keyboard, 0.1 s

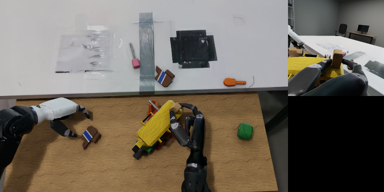R 87 821 339, -71 0 71, 70 -15 70, 20, tips 0 105 168, 1 144 186, -13 98 116, -31 103 119, -51 105 116. L -200 930 323, 58 73 -34, 52 -1 85, 60, tips 36 81 177, 36 155 185, 37 94 119, 53 96 115, 70 102 112. Camera 905, 0 91 42, 100 0 0

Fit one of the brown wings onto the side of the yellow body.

R> x20 L> d2 f1 z6
